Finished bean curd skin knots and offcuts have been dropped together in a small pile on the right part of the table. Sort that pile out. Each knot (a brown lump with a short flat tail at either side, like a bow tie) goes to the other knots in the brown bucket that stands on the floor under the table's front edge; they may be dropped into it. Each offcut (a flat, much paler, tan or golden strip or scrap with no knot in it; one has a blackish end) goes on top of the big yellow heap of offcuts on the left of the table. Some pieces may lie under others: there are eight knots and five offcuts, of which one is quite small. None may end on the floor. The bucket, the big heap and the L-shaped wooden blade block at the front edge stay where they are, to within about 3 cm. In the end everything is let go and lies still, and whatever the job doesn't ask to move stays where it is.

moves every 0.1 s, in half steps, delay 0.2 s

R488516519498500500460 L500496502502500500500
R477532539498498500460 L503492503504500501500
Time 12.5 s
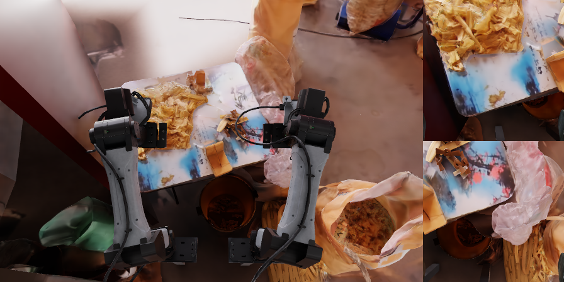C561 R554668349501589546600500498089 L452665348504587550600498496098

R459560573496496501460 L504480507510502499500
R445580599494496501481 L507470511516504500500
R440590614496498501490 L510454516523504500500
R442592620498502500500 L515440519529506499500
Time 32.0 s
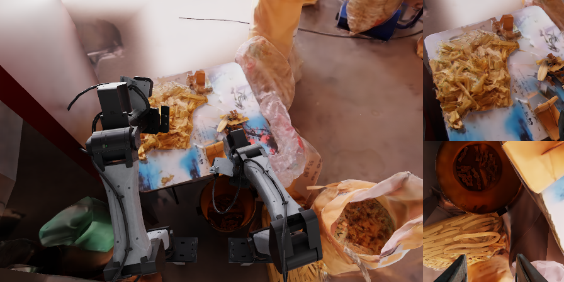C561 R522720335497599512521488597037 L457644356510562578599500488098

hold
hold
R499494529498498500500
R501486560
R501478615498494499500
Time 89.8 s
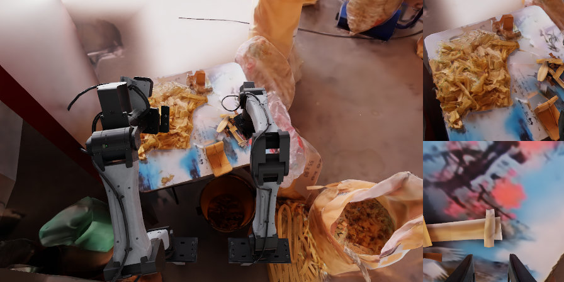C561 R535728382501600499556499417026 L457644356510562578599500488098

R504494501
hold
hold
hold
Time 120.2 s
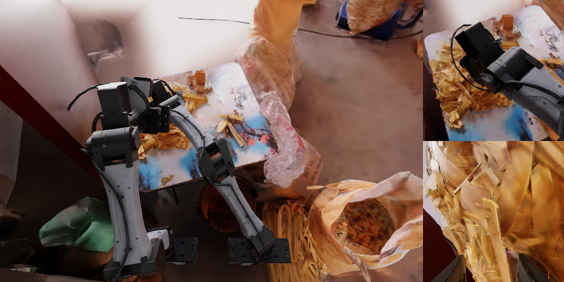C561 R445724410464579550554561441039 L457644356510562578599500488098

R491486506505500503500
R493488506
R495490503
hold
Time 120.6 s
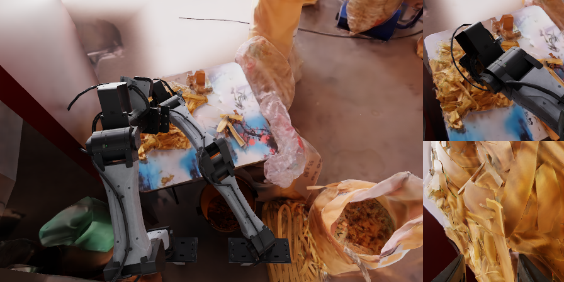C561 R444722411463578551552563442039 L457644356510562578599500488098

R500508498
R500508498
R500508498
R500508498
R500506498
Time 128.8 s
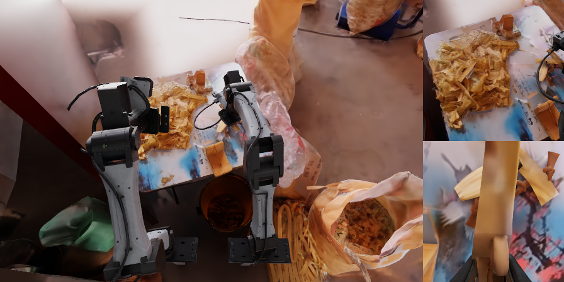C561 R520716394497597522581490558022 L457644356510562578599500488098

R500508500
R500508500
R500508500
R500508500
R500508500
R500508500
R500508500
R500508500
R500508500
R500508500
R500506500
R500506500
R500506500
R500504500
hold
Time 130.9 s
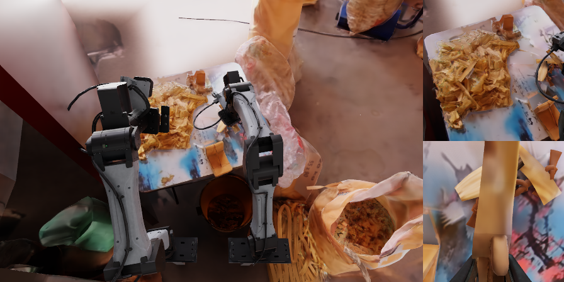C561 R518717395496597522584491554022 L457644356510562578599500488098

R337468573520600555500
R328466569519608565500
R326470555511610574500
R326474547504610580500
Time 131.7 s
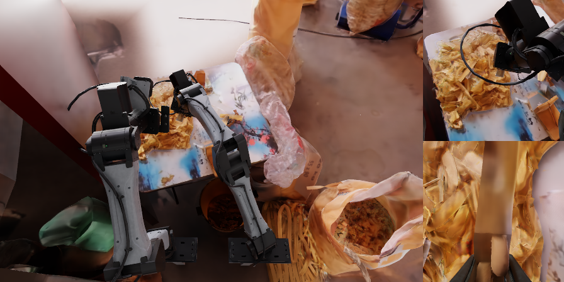C561 R461716407473586544585543468022 L457644356510562578599500488098

R409524507482564552500
R449524511486546535500
R484504519493530522518
R495486522502520514518
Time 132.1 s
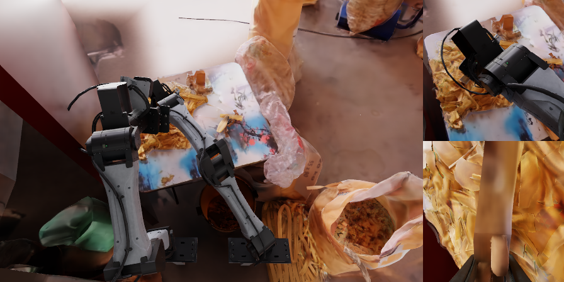C561 R444723404467584543563554444022 L457644356510562578599500488098

R501478520504512509512
R506482515503508505500
R508484516505508503500
R510488514503506503500
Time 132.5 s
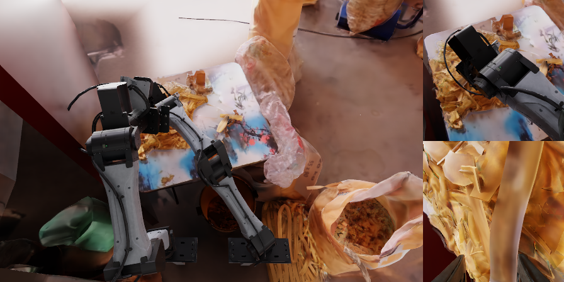C561 R443723405465583544557556440039 L457644356510562578599500488098

R507488513505504503500
R505488511
R507490511
R506488507
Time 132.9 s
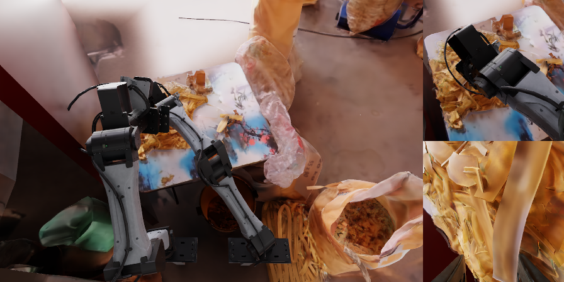C561 R443723405465582545556557439039 L457644356510562578599500488098

R505488503
R504488501
R502486500
R502484500
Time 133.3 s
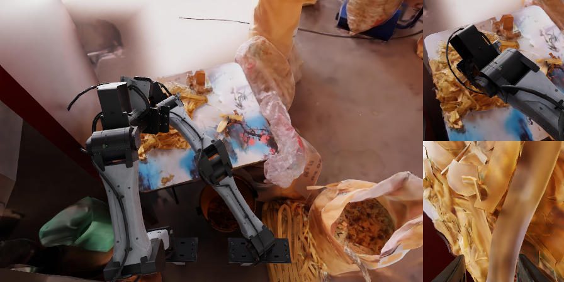C561 R443724406465582546555557439039 L457644356510562578599500488098

R502486500
R502486500
R500488498
R500490498
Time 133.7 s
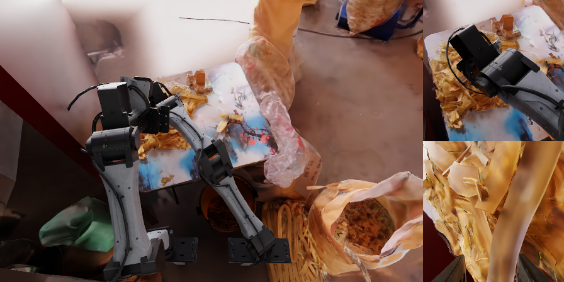C561 R444723407466582546555558440039 L457644356510562578599500488098

R500496498
hold
hold
R513474501503498497495
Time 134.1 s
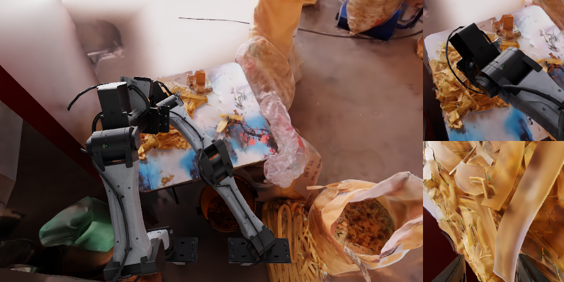C561 R444722406465581547555558440039 L457644356510562578599500488098

R525448502507494496495
R582442506509478477500
R633446511510462458500
R673486505501446440500
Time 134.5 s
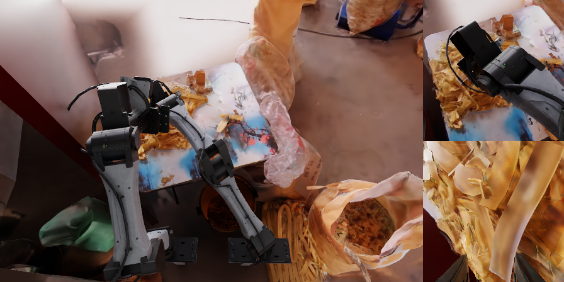C561 R447718406466581547557557442035 L457644356510562578599500488098

R689530495492436430500
R684568469477426427500
R675584449467420428500
R665578435461412436500
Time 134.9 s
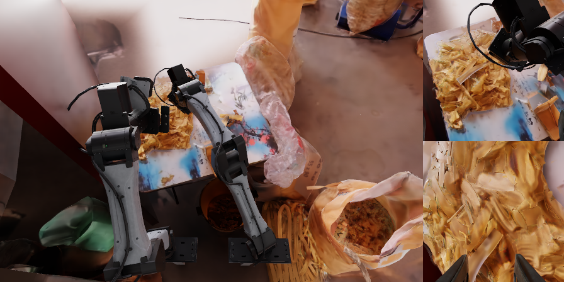C561 R477712410480588543582539457035 L457644356510562578599500488098

R663570425457408445500
R648562419452412457500
R634554418450416467500
R592544431457432478500
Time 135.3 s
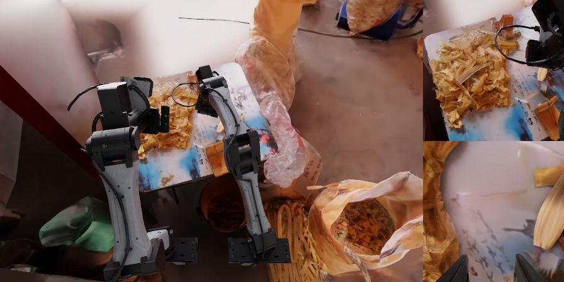C561 R507722403496598518599506490035 L457644356510562578599500488098

R557544440464444487500
R524540455471462493500
R504538466479474497500
R497538474483486498500
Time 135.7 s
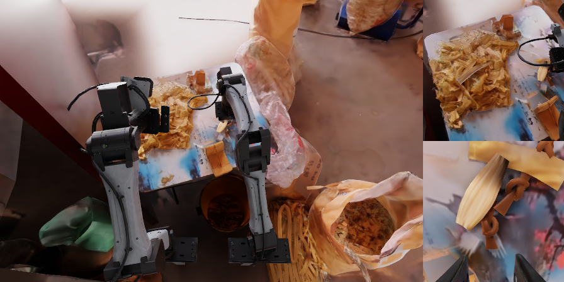C561 R518723398500600507599499511035 L457644356510562578599500488098

R496538478485490498500
R495536481485494500500
R496532483487494499500
R496532483487496499500
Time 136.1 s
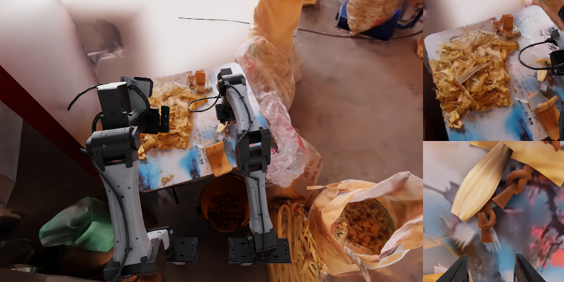C561 R518724397501600505599499516035 L457644356510562578599500488098

R496530484487498499500
R495526489490498501500
R495516495
R496502499
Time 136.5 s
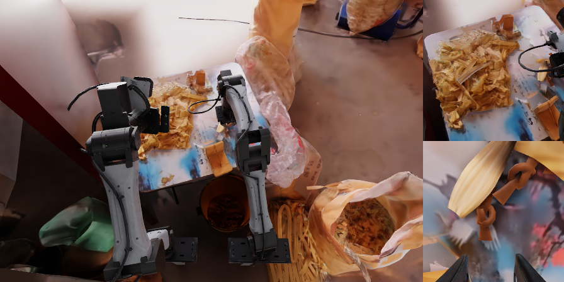C561 R518728395502600499598498518035 L457644356510562578599500488098

R495494503
R495490505
R495490505
R495492503
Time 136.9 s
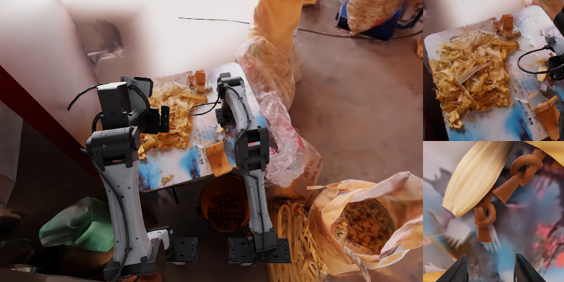C561 R518729394502600498598499518035 L457644356510562578599500488098

R496496501
hold
hold
hold
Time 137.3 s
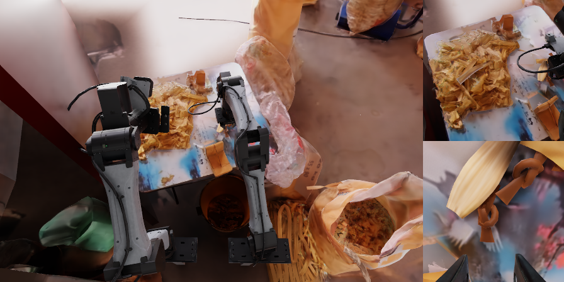C561 R517728395501600499598499518035 L457644356510562578599500488098

hold
R499510504502498500500
R498524507502494500500
R496548509502490500500
R494568510500488500500
R496570509502490500500
R497566511502494500500
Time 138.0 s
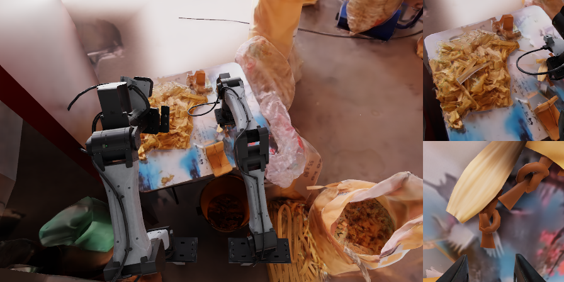C561 R517732395501600498598499521035 L457644356510562578599500488098

R498554509
R499540511
R500530506
R500526502
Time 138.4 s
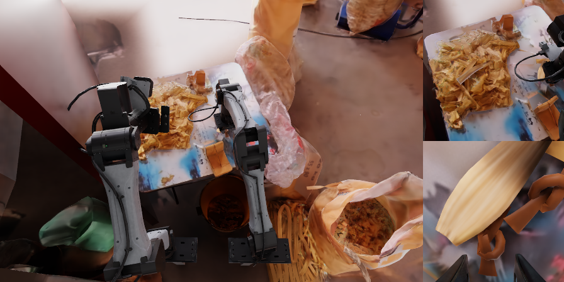C561 R517738396501600500597499523035 L457644356510562578599500488098

R501526498500498498495
R501524498498498499495
R501522496498500499493
R500514500500500500493
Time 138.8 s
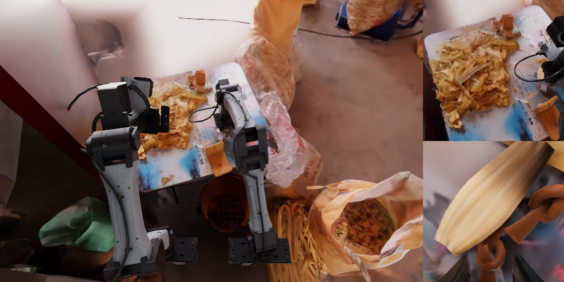C561 R517740396501600500597499524030 L457644356510562578599500488098

R502510500500500500493
R502506500500500500493
R505494488504500501493
R508486475508500500493
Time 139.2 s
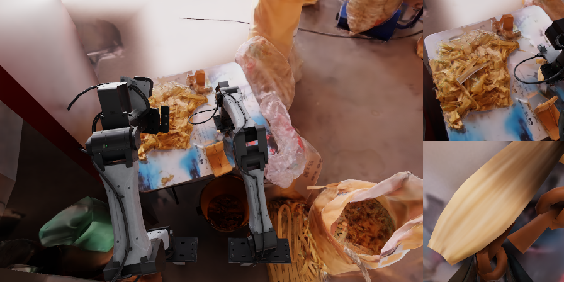C561 R517742396501600500597499524021 L457644356510562578599500488098

R511462464513500503493
R513436462517500504495
R513406486528500505495
R512376514537500507506
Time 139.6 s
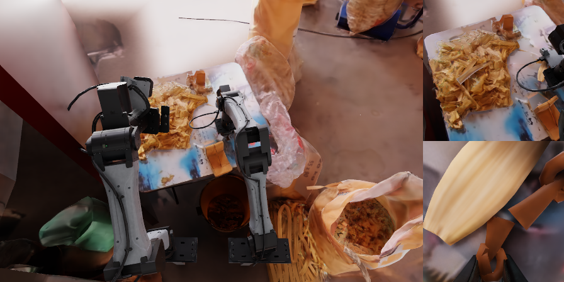C561 R518741389501600500597499524018 L457644356510562578599500488098

R512366538541502508500
R517374543539502507500
R518402537530502505500
R521418534524502504500
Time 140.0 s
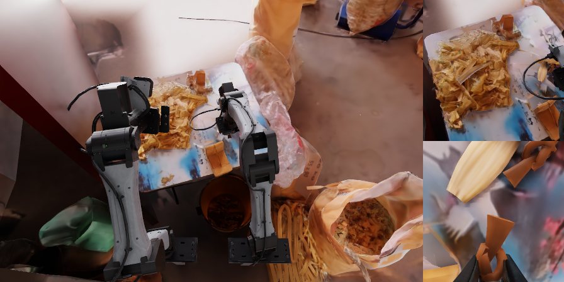C561 R518727390498599515597498525018 L457644356510562578599500488098

R517432527519502503500
R513440519517502502500
R510446514513502503500
R510448514513502503500
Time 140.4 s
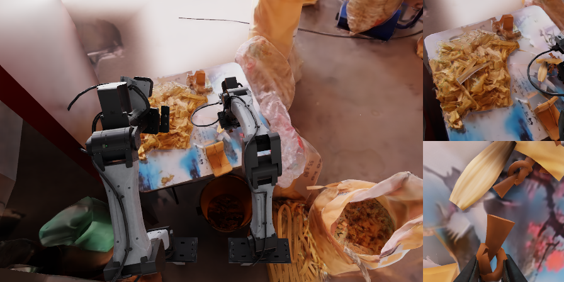C561 R519723392497598518597498525018 L457644356510562578599500488098

R510448514513504503500
R509450512513504503500
R509454510511504501500
R506466507509502502500
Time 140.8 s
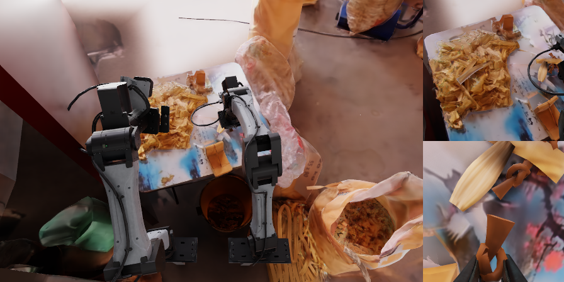C561 R520721393497598521597498525018 L457644356510562578599500488098

R503486503
R501504498
R501512498
R500512498
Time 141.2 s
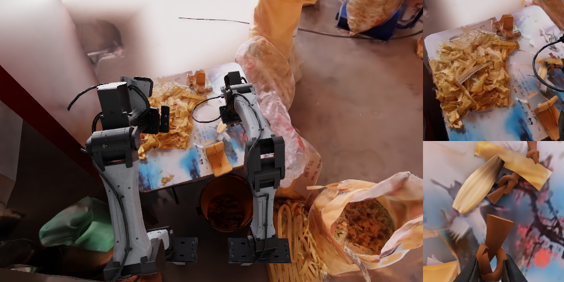C561 R521715395496597526597497524018 L457644356510562578599500488098

R500512498
R500512498
R500512498
R500512498
R500510498
R500508500
R500506502
R499504502
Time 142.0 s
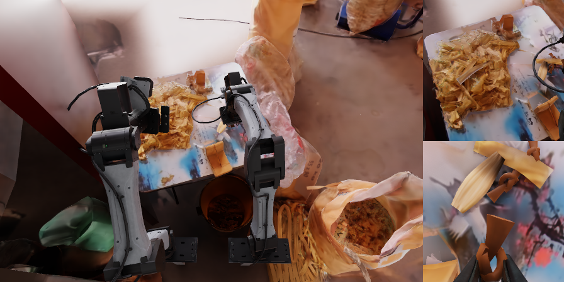C561 R521716394496597525597497524018 L457644356510562578599500488098

R499504502
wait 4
R501498473498506500500
R503494446496510501500
R506486395492518502500
R507458366497526505500
R506446352501530506500
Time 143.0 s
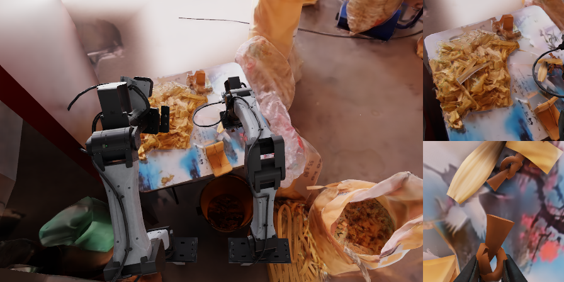C561 R522722386498598517598499521018 L457644356510562578599500488098

R501452349501532506500
R499478350500532506500
R502500347495534505500
R503510357493534504500
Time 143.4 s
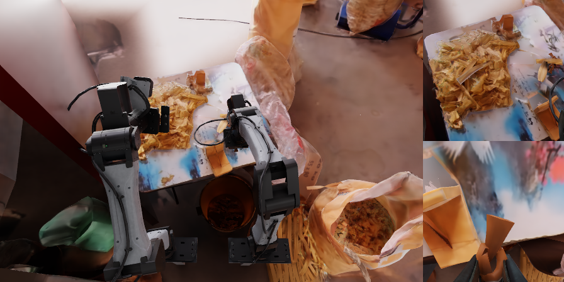C561 R524717357498599514600501505018 L457644356510562578599500488098

R502512370495532505500
R500508405497526503500
R501506430497520503500
R499498463500514502518
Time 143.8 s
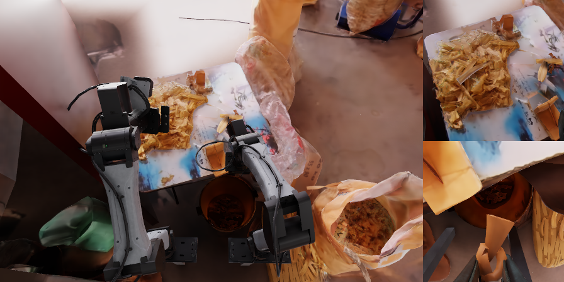C561 R525720338498599511600503493018 L457644356510562578599500488098

R498496478500508502518
R498494486502504501512
R498492490
R498492490
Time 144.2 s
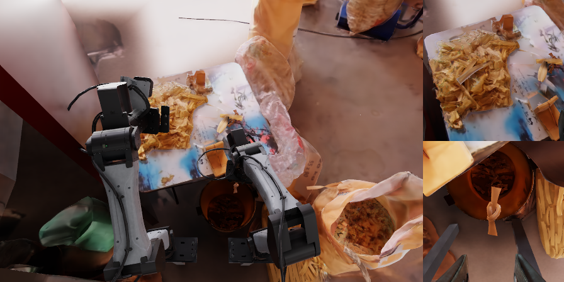C561 R525721335498599510599503488035 L457644356510562578599500488098

R498492490
R498494492
R499496494
hold
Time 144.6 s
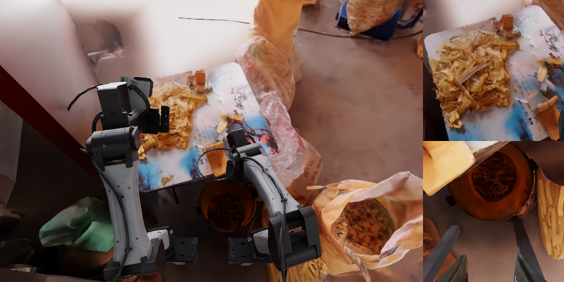C561 R524720334497599512599504487035 L457644356510562578599500488098

hold
hold
R498494523498504499513
R492488550498508499513
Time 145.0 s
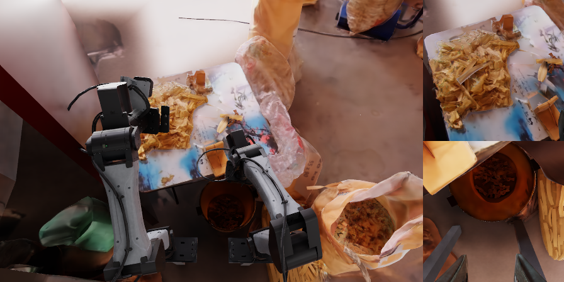C561 R524720334497599512599505487035 L457644356510562578599500488098

R484482597498516499507
R476480634498522499500
R475486653498526500500
R477494652498528499500
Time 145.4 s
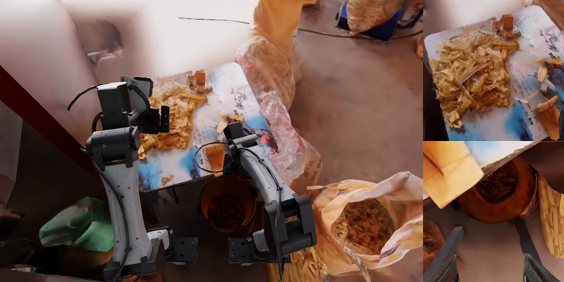C561 R521718345498599510598504483048 L457644356510562578599500488098

R484504647496528499500
R485510644495530497500
R489522641493530496500
R490532637491530496500
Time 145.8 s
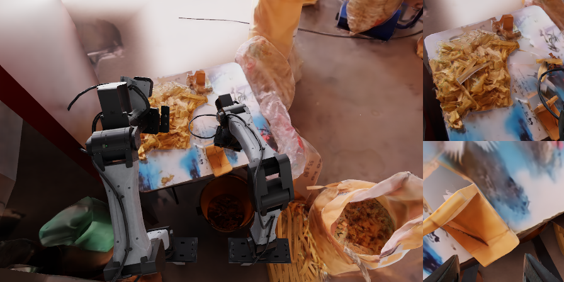C561 R515717371498599510596505471048 L457644356510562578599500488098

R496546621490528494500
R502554603488528495500
R511550565488522493500
R516544539488518493500
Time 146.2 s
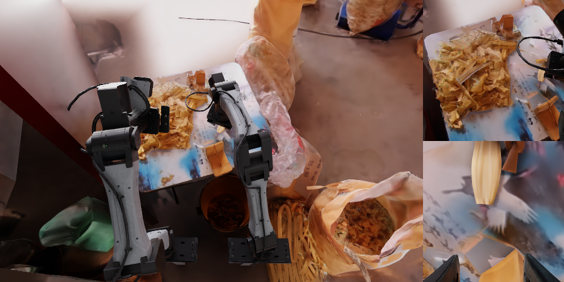C561 R509722395498599511591506460048 L457644356510562578599500488098

R522530507488512493500
R524518496490508494500
R525516492492506494500
R522514498495506495500
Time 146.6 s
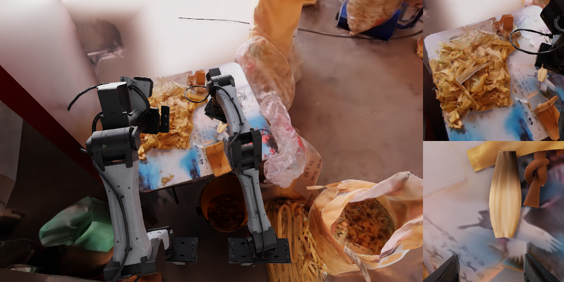C561 R509726400499600508589504454048 L457644356510562578599500488098

R523514500497504495500
R521514501497504495500
R519514503497504495500
R513514501
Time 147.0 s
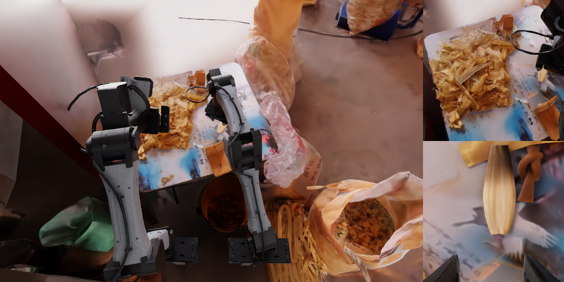C561 R510726399500600507588503453048 L457644356510562578599500488098

R504510501
R500504500
R499498502
R497496503
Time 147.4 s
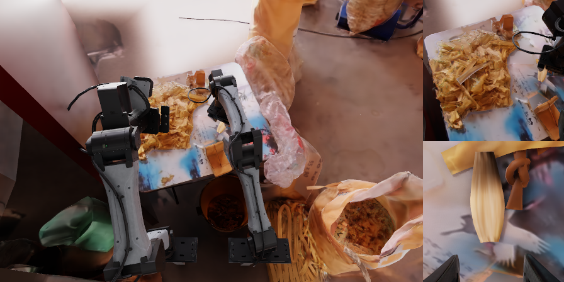C561 R512728399502600504588500452048 L457644356510562578599500488098

R497496503
hold
hold
R500504498
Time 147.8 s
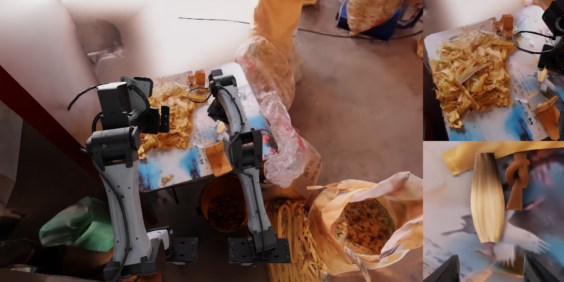C561 R512727400502600506588501452048 L457644356510562578599500488098

R500504498
R500504498
R500504498
R500504498
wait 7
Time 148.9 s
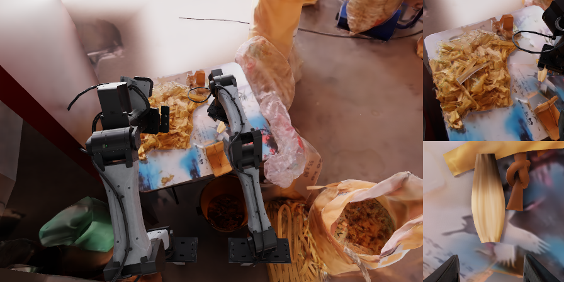C561 R512728399502600505588501452048 L457644356510562578599500488098

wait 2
R500512506500498500500
R501526510498498500500
R500548515
R499564519
R500558516500496500500
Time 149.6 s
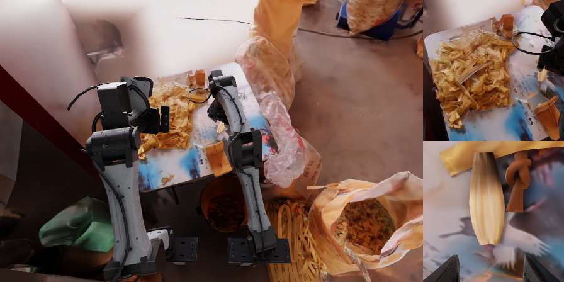C561 R512732400503600503588499452048 L457644356510562578599500488098

R500552515500496500500
R502538514
R502526510
R502514508
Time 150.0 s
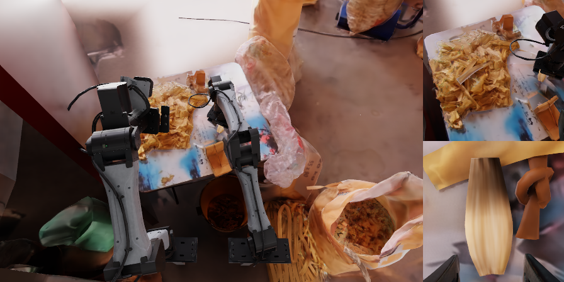C561 R512740401503600501588498452048 L457644356510562578599500488098

R502508508
R503506505
R503506503
R503506503500498500495
